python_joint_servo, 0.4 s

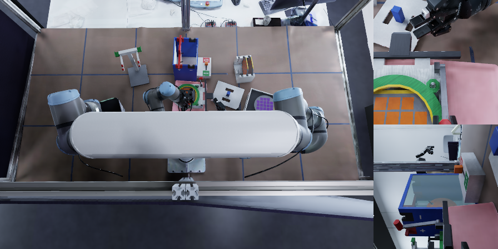R joints 0 -87 108 -157 -32 267, 349 -204 112, 84 55 0, 0 0 -100, 36. L joints -22 -127 -107 -103 -110 10, 305 -18 172, -1 -38 -93, -100 2 0, 16. Camera -141 -15 1607, 21 1 -98, -1 -100 -1
right.servo_j([-0.006, -1.510, 1.892, -2.732, -0.563, 4.667])
right.gripper.move(0.036)
left.servo_j([-0.380, -2.222, -1.875, -1.795, -1.915, 0.177])
left.gripper.move(0.016)

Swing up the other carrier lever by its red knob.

right.gripper.move(0.035)
left.servo_j([-0.348, -2.492, -1.837, -1.237, -1.825, 0.255])
left.gripper.move(0.000)
